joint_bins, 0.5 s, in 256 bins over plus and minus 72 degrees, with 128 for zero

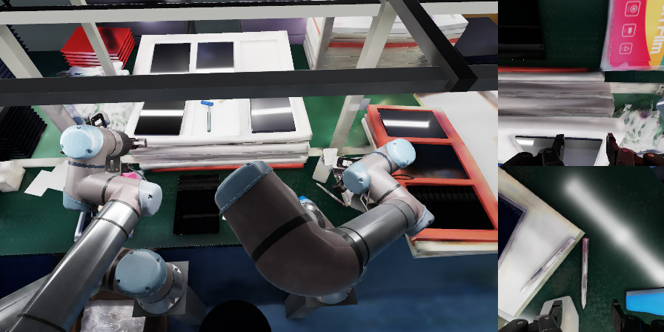R joints 30 -118 147 -114 -71 -102, 305 -354 99, 26 23 -94, -67 74 -1, 55. L joints 74 -127 142 -141 -80 -12, 394 346 255, 61 0 -79, 0 100 0, 50. Camera -189 2 972, 56 -3 -83, -5 -100 1

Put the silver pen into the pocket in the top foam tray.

133 151 139 92 128 133 92 128 128 128 128 128 128 146
